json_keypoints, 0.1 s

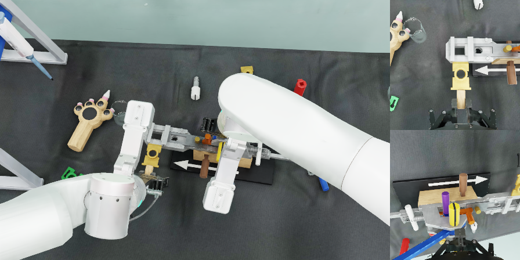R 548 26 128, 30 13 -95, 8 98 16, 0. L 468 164 81, 51 -6 -86, -10 -99 1, 14. Camera 141 45 955, 45 4 -89, 8 -100 0
{"right": {"points": [512.6, 11.2, 241.9, 547.3, 16.4, 126.7, 549.0, 36.1, 129.9]}, "left": {"points": [407.2, 171.8, 184.4, 466.6, 147.6, 81.6, 470.1, 181.2, 81.2]}}

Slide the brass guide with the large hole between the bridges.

{"right": {"points": [512.0, 11.2, 240.1, 546.4, 16.3, 124.8, 548.0, 36.0, 127.9]}, "left": {"points": [409.7, 170.6, 186.0, 469.6, 147.0, 83.4, 472.9, 178.9, 83.0]}}
